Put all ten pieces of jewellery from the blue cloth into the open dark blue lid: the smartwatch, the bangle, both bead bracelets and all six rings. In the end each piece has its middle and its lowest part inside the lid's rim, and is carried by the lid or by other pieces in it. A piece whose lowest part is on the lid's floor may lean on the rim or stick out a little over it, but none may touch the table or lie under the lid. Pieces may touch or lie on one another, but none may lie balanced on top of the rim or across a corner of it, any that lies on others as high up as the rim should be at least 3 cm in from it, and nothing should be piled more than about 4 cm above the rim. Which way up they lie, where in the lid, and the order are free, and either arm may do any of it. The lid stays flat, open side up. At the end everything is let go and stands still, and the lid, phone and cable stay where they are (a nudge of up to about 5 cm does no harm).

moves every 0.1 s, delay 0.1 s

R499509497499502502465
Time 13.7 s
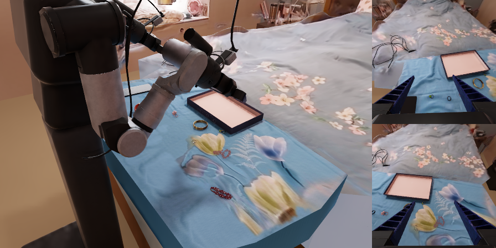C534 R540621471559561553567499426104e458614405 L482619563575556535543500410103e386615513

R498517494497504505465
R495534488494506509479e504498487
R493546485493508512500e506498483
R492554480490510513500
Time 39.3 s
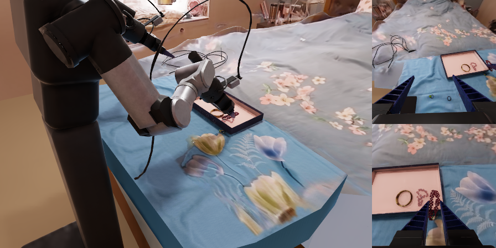C534 R546658499555573540556503417030e484604413 L482619563575556535543500410103e386615513

R514505556500482497490
R513510552500484497490
R509521533499487498490
R506527520500489499490
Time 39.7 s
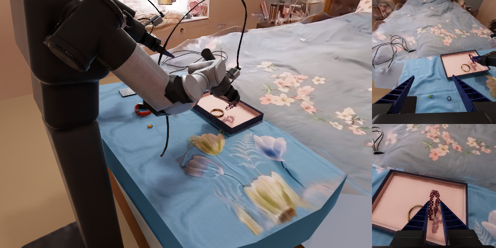C534 R551661523545571554576501435030e491596428 L482619563575556535543500410103e386615513

R504526505499495499490
R503518500
R501509500500499500514
R501503499500499500513
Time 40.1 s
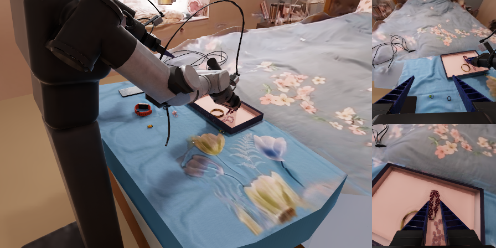C534 R552670526542570557581500441032e491594435 L482619563575556535543500410103e386615513

R502500499500500500509
hold
hold
hold
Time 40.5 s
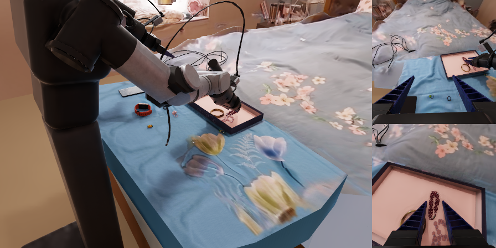C534 R552670526541571558581500441042e491594433 L482619563575556535543500410103e386615513

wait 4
R497491495499502500500
R494482489499503501500
R487474479497511505500
R484471468495520509500
R478478464495522509491
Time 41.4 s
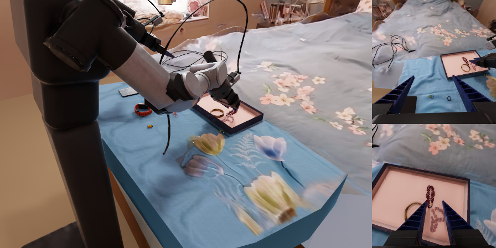C534 R549663517545576548572501430042e491596428 L482619563575556535543500410103e386615513

R477490457494523509491
R476504457494522510495e494507490
R478510461495521509500e495506492
R482514466495517507500
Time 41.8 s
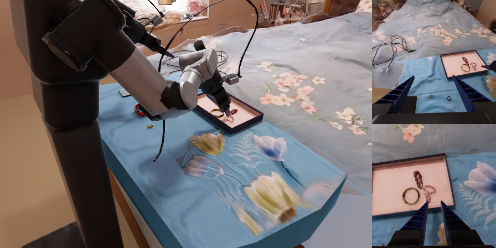C534 R540661499546585525544503410034e488600423 L482619563575556535543500410103e386615513

R485514473496514506500
R490510482497510505500
R493507488498507504500
R496504494499504502500
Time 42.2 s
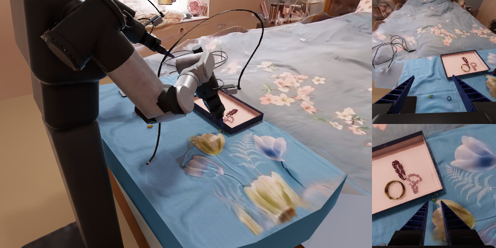C534 R535666489542590512527500404034e486602422 L482619563575556535543500410103e386615513

R498502497e504498498
Re505497498
hold
hold
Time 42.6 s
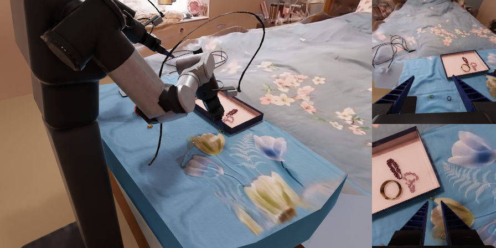C534 R534667488541591510524500403034e487601422 L482619563575556535543500410103e386615513

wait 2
R502506502
R503511503
R503512501
R503509501
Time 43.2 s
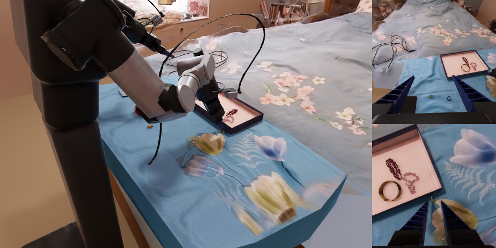C534 R535670489541591511524501403034e487601423 L482619563575556535543500410103e386615513

R502507501
R502506500e506496500
R502506500e507495500
R503506499
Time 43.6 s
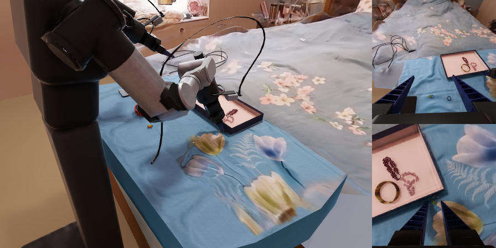C534 R536672490541591511524500403034e487600423 L482619563575556535543500410103e386615513

R501506500
R501505500
R501502500500500500476
R500501499500500500476
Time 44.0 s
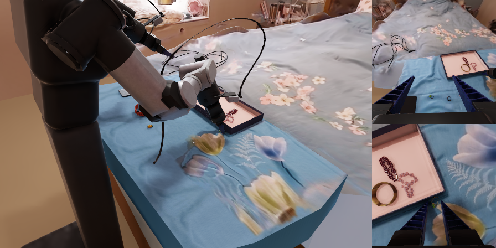C534 R536674490541591511524500403028e488600424 L482619563575556535543500410103e386615513

R500501500500500500488
R500501499500500500494
R500501499499500500494
R500500499499500500494
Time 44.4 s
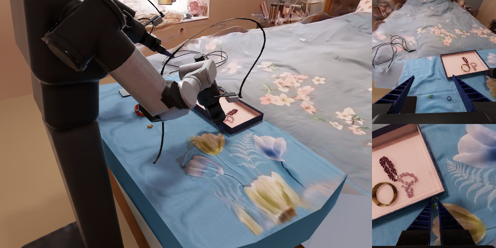C534 R536674490541591511524500403017e488600424 L482619563575556535543500410103e386615513

hold
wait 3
R498491499
R497481497
R498463499502496497490
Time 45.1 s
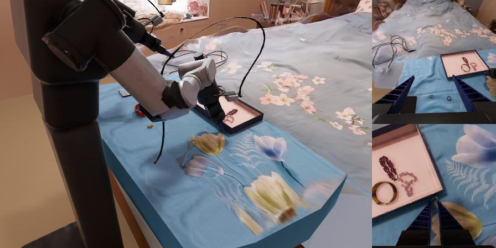C534 R535672489541591509524499403017e489600423 L482619563575556535543500410103e386615513

R499450500504493495490
R517462519505490493490
R535479535504489492490
R544491540504490492490
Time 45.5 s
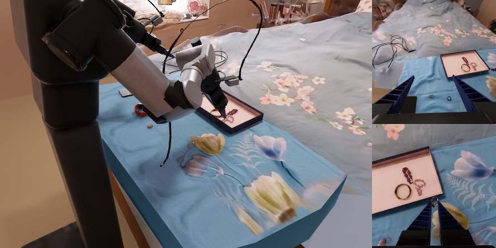C534 R540657494546587518536501407017e492597421 L482619563575556535543500410103e386615513

R544498541504490493490
R536515532503491493490
R528527525502492493490
R516534512501493495490
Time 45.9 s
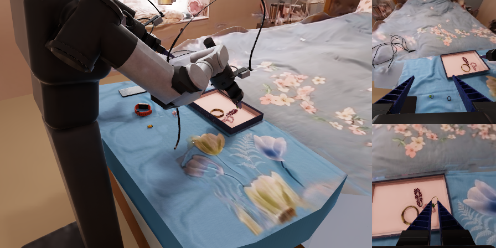C534 R556659510552579531550501413017e495592430 L482619563575556535543500410103e386615513

R510530506501494496490
R505525501500497498490
R503517501
R503506502500499499514
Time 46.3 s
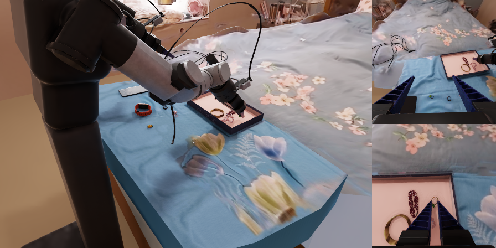C534 R560670512553577536555500417017e493591435 L482619563575556535543500410103e386615513

R501501501500499500513
R501499501501500500509
hold
hold
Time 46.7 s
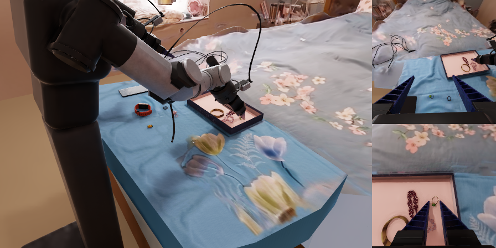C534 R560671513553577536556500417028e492591436 L482619563575556535543500410103e386615513

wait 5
R495490496499499500500
R490481492
R474473483497495503513
R459470475494491507513
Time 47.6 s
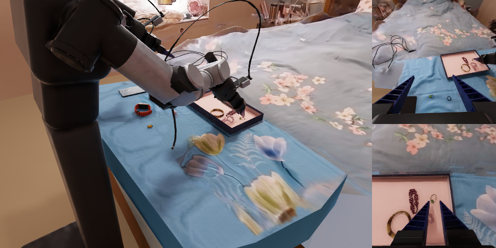C534 R557666509552578535557499418031e494593429 L482619563575556535543500410103e386615513

R451479469494490507507
R447490466495490506500
R443500462493490507500
R443501463493489507500
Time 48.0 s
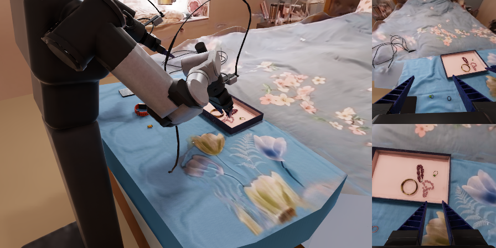C534 R537659495539586534567498426041e495596412 L482619563575556535543500410103e386615513

R446505465494490507500
R449511465494491507500e485509472
R458514471495492506500e485509479
R467515477496494505500
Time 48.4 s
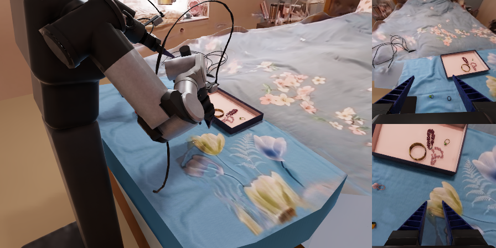C534 R516662481526592530577499436041e491598399 L482619563575556535543500410103e386615513

R478513484496495503500
R484511489497496503500
R492505494
R496502498
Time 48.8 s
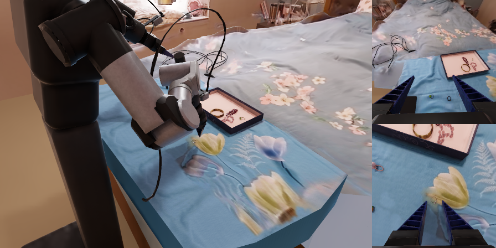C534 R508666475521594528581500441041e489599395 L482619563575556535543500410103e386615513

R498501500
R498501500
R498501500
R498501500
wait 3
R499506500
R499511499
R499512498
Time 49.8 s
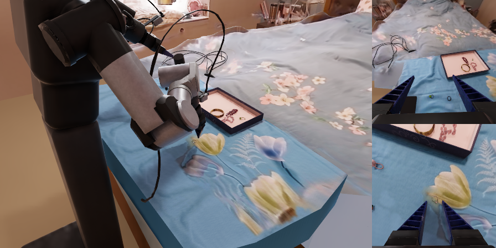C534 R507668475520594528581500442041e488600395 L482619563575556535543500410103e386615513

R500510499
R500508500
R500507499
R500506499
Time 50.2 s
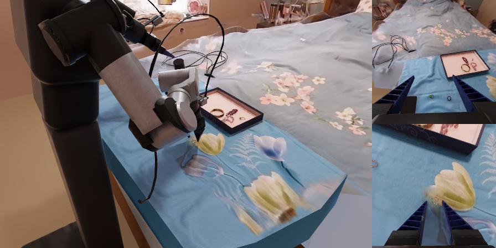C534 R507672475520594528581500441041e487601394 L482619563575556535543500410103e386615513

R500506499
R500506500
R500505499
R500502499500501499469
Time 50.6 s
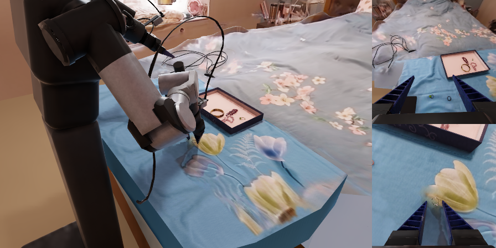C534 R506674475520594528581500441041e486601394 L482619563575556535543500410103e386615513

R500501500500501499469
R499501499500500500482
R501501498499500500493
R501501498499500500493
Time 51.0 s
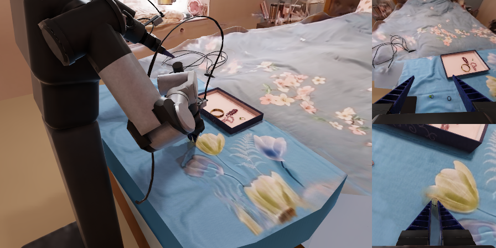C534 R506674475521594528581500441018e486601395 L482619563575556535543500410103e386615513

R500501498499500500493
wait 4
R504492502
R508483504500501500490
R522468517503505499490
R532459525504509498490
R543467533504510497490
